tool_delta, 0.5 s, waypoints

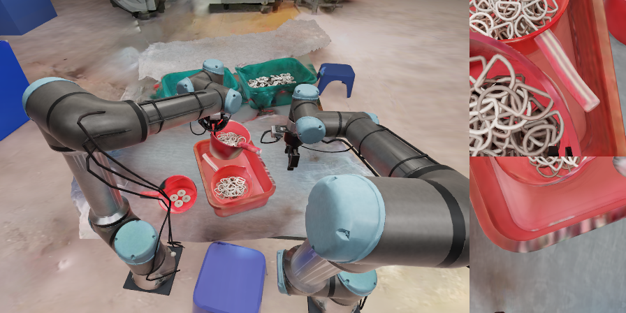R 217 672 640, 0 100 1, 4 -1 100, 88. L -96 664 805, -7 100 0, -99 -7 -13, 8. Camera 1024, 0 71 70, 100 0 0

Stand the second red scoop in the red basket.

R500500500 L501494599499500500492
